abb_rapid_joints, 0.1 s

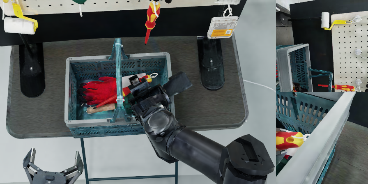R joints -49 -1 83 -39 -149 -21 -24, 599 -9 65, 61 16 -77, -67 -40 -62, 32. L joints 28 2 0 -95 -2 -22 -4, 397 206 172, 99 -11 -4, -11 -99 -6, 107. Camera 142 7 1190, 36 -2 -93, -5 -100 0
T_ROB_R: MoveAbsJ [-48.6,-0.6,83.5,-39.5,-149.1,-21.1,-23.7], vmax, fine, tool0;
T_ROB_R: g_MoveTo 31.6;
T_ROB_L: MoveAbsJ [28.4,2.1,-0.1,-95.3,-2.0,-21.6,-4.1], vmax, fine, tool0;
T_ROB_L: g_MoveTo 106.6;

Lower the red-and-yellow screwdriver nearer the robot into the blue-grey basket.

T_ROB_R: MoveAbsJ [-48.6,-0.6,83.5,-39.5,-149.1,-21.1,-23.6], vmax, fine, tool0;
T_ROB_R: g_MoveTo 18.4;
